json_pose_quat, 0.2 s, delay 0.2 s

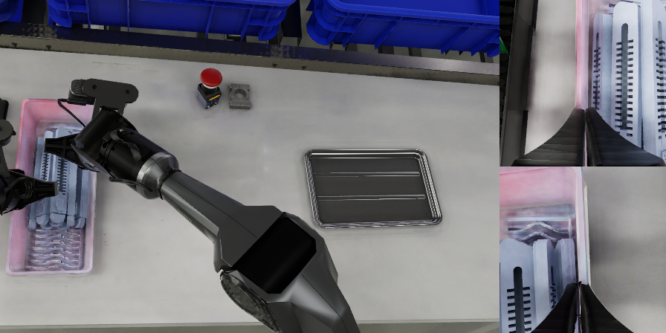R 429 57 63, 42 17 -89, -2 -98 -19, 1. L 374 163 63, 48 -11 -87, -2 -99 11, 2. Camera 5 0 875, 43 -20 -88, -10 -98 18
{"right": {"position": [0.429, 0.057, 0.063], "rotation": [0.093, -0.972, 0.032, -0.213], "gripper": 0.001}, "left": {"position": [0.374, 0.163, 0.063], "rotation": [0.056, 0.968, 0.004, 0.246], "gripper": 0.002}}

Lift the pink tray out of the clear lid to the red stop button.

{"right": {"position": [0.429, 0.056, 0.077], "rotation": [0.091, -0.972, 0.032, -0.213], "gripper": 0.000}, "left": {"position": [0.373, 0.163, 0.077], "rotation": [0.053, 0.968, 0.008, 0.245], "gripper": 0.000}}
